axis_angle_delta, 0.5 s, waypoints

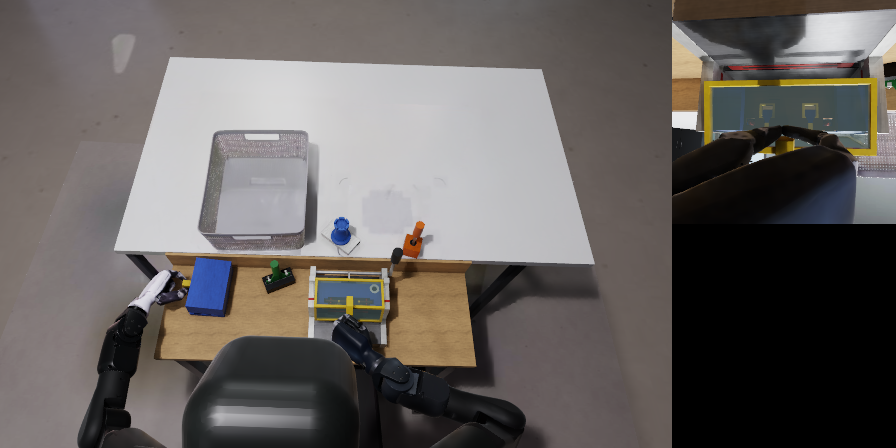R 353 -99 47, 82 -9 -57, 10 100 -1, 0, tips -17 104 162, -18 124 174, -22 93 113, -40 97 114, -58 100 109. L 460 343 -36, 16 -72 -68, 98 22 -1, 0, tips -11 117 153, -11 146 160, 3 107 105, 22 112 108, 41 115 108. Camera 29 -47 1141, 48 -1 -88, 2 -100 2

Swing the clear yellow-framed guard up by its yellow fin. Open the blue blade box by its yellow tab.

right position: 1.5 0.1 4.8; rotation: 0.19 0.94 -0.30 7.6; thumb: 0.0 0.0 0.0; index: 0.0 0.0 0.0
left position: 0.0 -1.5 3.4; rotation: 0.00 -0.28 -0.96 2.2; thumb: 0.0 0.0 0.0; index: 0.0 0.0 0.0
